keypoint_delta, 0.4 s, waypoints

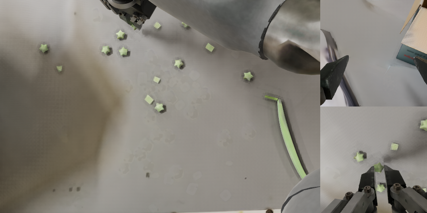R -106 827 327, 0 100 -1, 87 -1 -49, 15. L -774 602 163, 41 59 70, 87 -1 -50, 88. Camera 857, -8 97 22, 100 8 0

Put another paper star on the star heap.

R490508504504500499496500504
